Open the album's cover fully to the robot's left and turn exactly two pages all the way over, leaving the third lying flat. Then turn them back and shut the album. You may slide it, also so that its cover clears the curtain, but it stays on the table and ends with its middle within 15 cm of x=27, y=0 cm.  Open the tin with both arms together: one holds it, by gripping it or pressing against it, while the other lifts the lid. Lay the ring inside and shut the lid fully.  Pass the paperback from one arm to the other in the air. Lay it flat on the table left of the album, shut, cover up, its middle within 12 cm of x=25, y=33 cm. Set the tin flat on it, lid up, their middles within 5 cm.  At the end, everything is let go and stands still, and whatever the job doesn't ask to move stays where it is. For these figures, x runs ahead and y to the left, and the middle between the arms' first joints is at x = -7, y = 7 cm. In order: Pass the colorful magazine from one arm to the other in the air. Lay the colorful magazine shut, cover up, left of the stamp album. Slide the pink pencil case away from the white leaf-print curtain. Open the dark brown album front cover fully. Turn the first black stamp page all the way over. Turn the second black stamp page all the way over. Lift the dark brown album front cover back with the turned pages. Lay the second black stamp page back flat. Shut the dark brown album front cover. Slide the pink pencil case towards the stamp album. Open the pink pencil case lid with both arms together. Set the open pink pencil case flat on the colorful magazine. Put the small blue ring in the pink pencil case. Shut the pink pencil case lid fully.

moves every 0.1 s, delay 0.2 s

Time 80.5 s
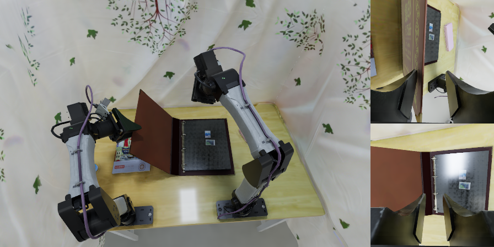C556 R509656383484576563597525494028 L450669359564550559560420503047

R549538494498487500494 L465539495501504514507
R546540496499488500492 L468543496501503513511
R544542498500488500495 L470549495500503512507
R538548500500489499493 L474554496500502511510
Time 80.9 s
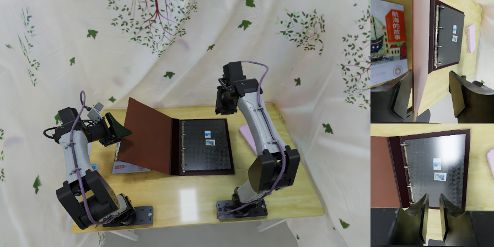C556 R533675379486586550598520493016 L435681360554559559573432501059

R535552503500490499500 L476556497500502511506
R527560507501491499495 L481555497500502510509
R521569511500492500500 L484554497500502508506
R512572509500493501494 L490548497500501506505
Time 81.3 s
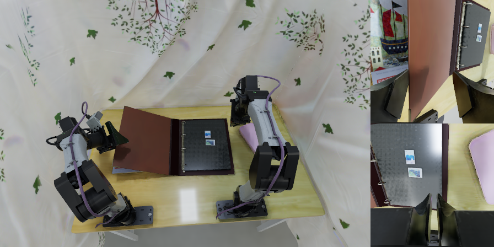C556 R548693376487591540598516494006 L426697359547566559581441501071

R506568509502494502500 L493544496500501505500
R501553507504495503500 L498536495499501503500
R499541506505496503500 L501532494
R498526506505496503500 L501526493498502499500
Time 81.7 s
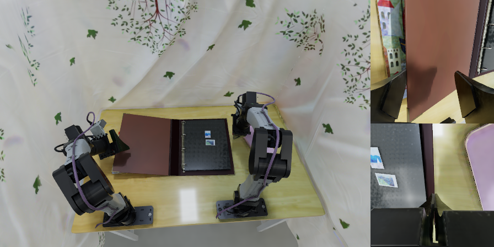C556 R552715374488594531599514495000 L423710359542570558585447502077

R497518504504497504500 L500522491498502498500
R497510503504497504500 L497515491498502497500
R497506501504497504500 L493510491498501497500
R497503500503497504500 L493506493499501497500
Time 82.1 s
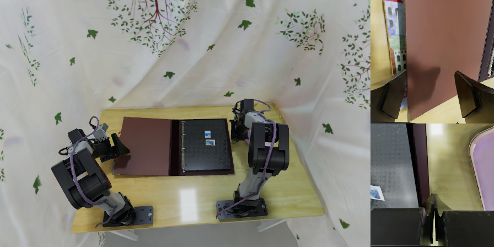C556 R553726374488595530599514497000 L421718358540571557586450502077

R497502499503497504500 L493502495499501497500
R497502499502497504500 L496499497500502497500
R497502499502497504500 L500499497500502497500
R497501499502498504500 L505501494499502496500
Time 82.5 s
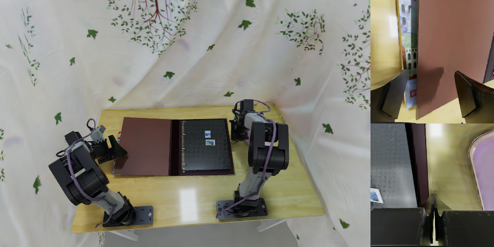C556 R553727374488594531599514497000 L417720358539572558587451503077

R497500499502499503500 L506501494499502495500
R498499500 L507501494498502495500
R499497501 L507501494498501495500
R500496502 L506500495499501495500
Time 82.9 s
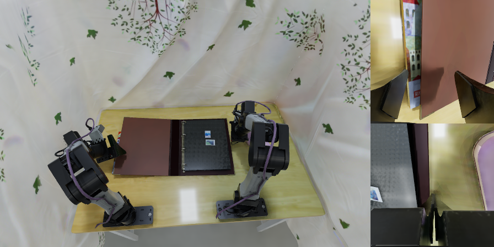C556 R552728374484594532599517499000 L416720358538572558588452502077

R500497501 L505498497500501496500
R501497501 L503499498
R501497501 L503499499
R501497501 L502500499
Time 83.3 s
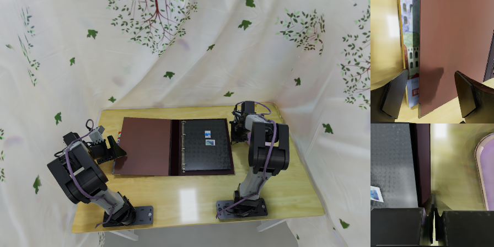C556 R552728374483593532598518500000 L417720357541571557586449502077

R500497501
R500497501
hold
hold
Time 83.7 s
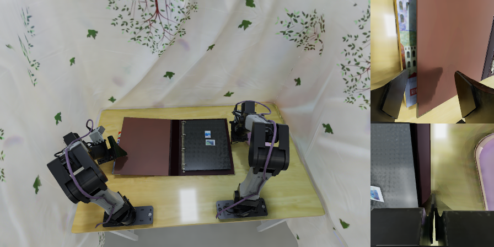C556 R552728374483593533598518500000 L418720357543571556585447501077

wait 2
L503498496497500498500
R500500500499501499500 L507495491495500496500
R495500500 L507476490495499495487
R490500501499502499500 L506458491495499496486
